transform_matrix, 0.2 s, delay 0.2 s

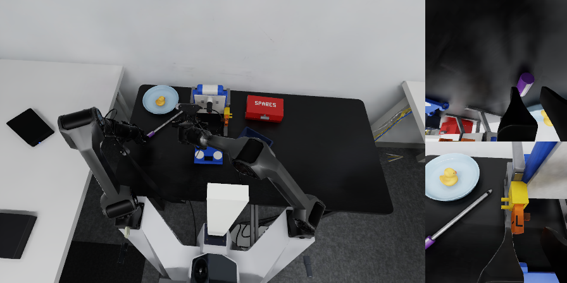R 391 117 132, 70 2 -71, 2 -100 -1, 38. L 358 340 44, 36 -35 -86, 69 72 -1, 33. Camera -150 14 988, 46 1 -89, 5 -100 2
right matrix: 0.713 0.021 0.701 0.391 0.009 -1.000 0.021 0.117 0.701 -0.008 -0.713 0.132; gripper: 0.038
left matrix: -0.625 0.690 0.364 0.358 0.593 0.724 -0.354 0.340 -0.508 -0.005 -0.861 0.044; gripper: 0.033

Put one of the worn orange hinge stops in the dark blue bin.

right matrix: 0.703 0.011 0.711 0.415 0.014 -1.000 0.002 0.120 0.711 0.009 -0.703 0.105; gripper: 0.028
left matrix: -0.624 0.691 0.365 0.358 0.594 0.723 -0.353 0.339 -0.508 -0.004 -0.862 0.044; gripper: 0.034
